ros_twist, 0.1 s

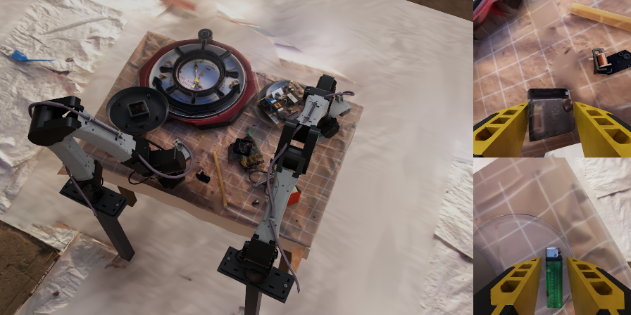R 570 -280 16, 33 -21 -92, -49 -87 2, 34. L 186 105 24, 52 -1 -85, -35 -92 -20, 58. Camera -401 -417 1281, 48 24 -84, 45 -90 0

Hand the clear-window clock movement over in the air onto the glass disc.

right_twist: {linear: {x: 0.005, y: -0.004, z: 0.049}, angular: {x: -0.01, y: -0.06, z: -0.01}}
right_gripper: {position: 0.035}
left_twist: {linear: {x: 0.005, y: 0.010, z: 0.000}, angular: {x: 0.00, y: 0.00, z: 0.08}}
left_gripper: {position: 0.018}
